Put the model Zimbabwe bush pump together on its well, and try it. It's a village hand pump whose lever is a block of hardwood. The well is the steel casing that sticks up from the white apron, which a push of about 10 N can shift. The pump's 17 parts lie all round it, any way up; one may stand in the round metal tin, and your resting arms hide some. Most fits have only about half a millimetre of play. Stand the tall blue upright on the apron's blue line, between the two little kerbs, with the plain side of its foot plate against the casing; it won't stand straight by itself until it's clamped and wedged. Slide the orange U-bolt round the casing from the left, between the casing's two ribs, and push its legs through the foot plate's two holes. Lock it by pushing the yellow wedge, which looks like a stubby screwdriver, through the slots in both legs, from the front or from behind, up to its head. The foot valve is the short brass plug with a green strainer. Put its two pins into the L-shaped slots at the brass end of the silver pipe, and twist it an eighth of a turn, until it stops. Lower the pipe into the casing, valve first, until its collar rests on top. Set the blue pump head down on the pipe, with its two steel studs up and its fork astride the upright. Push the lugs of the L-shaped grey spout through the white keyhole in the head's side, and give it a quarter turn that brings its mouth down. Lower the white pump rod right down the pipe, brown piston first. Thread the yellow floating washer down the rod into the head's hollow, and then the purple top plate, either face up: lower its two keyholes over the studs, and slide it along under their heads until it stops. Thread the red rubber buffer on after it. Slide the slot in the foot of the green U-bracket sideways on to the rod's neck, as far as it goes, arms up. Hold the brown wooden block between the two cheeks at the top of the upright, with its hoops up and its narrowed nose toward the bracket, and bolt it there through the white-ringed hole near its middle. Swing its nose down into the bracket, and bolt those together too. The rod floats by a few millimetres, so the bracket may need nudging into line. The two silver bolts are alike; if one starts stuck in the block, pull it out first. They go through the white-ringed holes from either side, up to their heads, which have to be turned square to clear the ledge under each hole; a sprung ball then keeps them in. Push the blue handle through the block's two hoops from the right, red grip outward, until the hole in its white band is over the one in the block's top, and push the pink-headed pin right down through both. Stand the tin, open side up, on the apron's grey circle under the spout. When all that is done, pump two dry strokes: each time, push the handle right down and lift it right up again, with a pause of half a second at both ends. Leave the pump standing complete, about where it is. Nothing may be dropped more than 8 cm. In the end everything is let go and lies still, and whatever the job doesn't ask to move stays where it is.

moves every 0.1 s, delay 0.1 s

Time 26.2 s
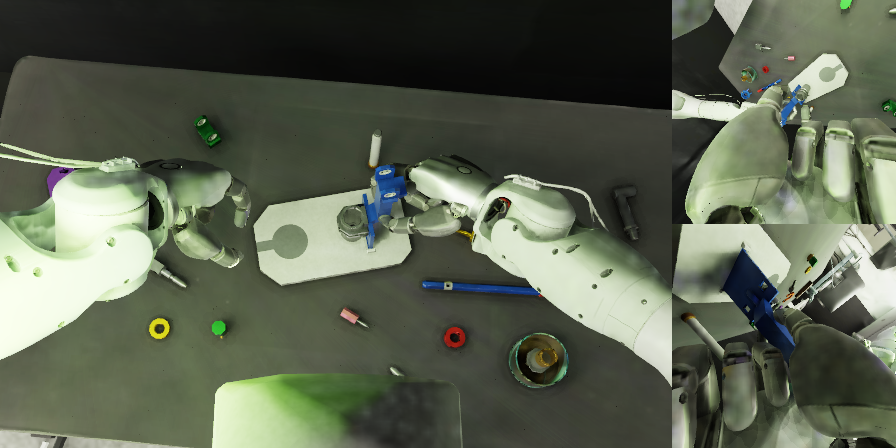C573 R516737326428568489516501401024e601674253 L469698304525593474500527596036e390624242

L465527505503490502506e489508487
L458533505503488501510e488510485
L455535505505488501508
L454536505505487502510
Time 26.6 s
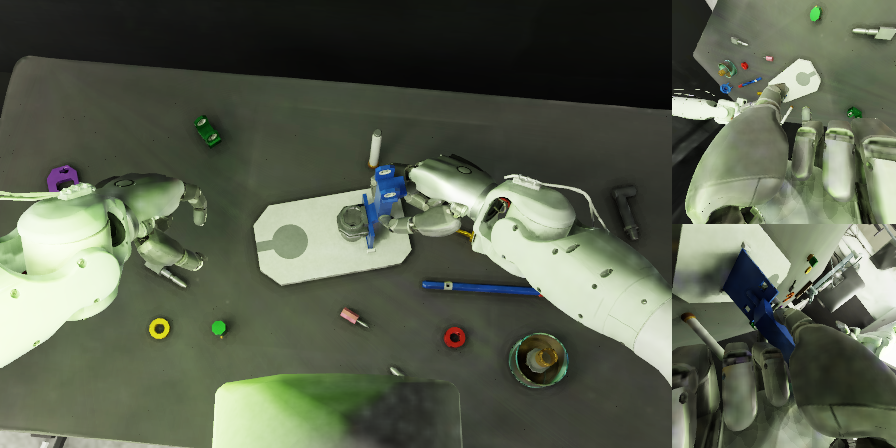C573 R516737326428568489516501401024e601674253 L453710307527595483485522596045e385629237

L453537505504487502507
L453537505504487501509
L454537505504487501508e496511495
L454537505504487502510e499508501
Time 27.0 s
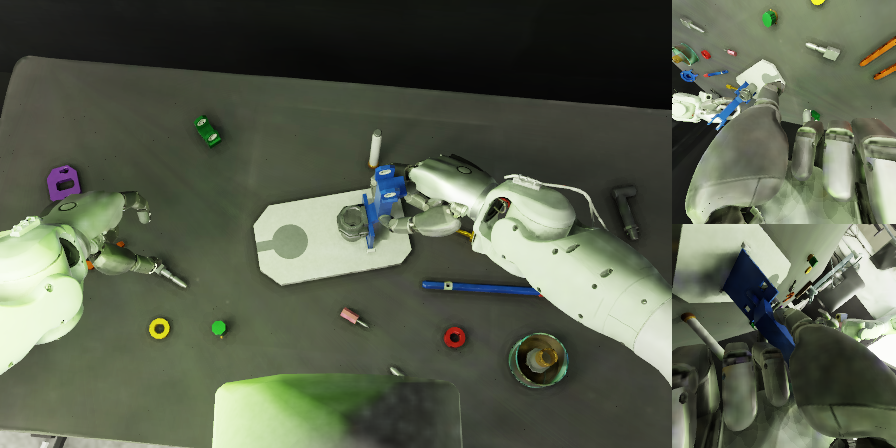C573 R516737326428568489516501401024e601674253 L433726310527596495465514593057e380637232

L454536505504487502507
L456536504504488502500
L457535504504488502500
L466528503503490501500
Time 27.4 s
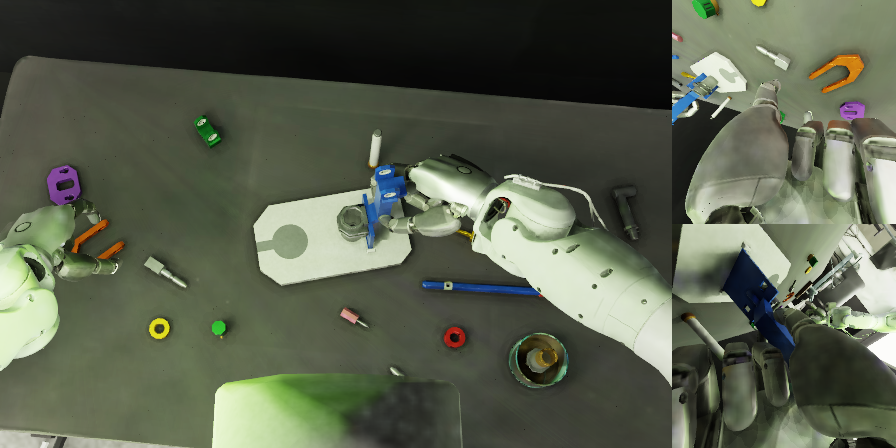C573 R516737326428568489516501401024e601674253 L413742314525597507447507585064e380641233

L473523502502493501500
L482515501501496501500
L490509500501497500500
L496504501
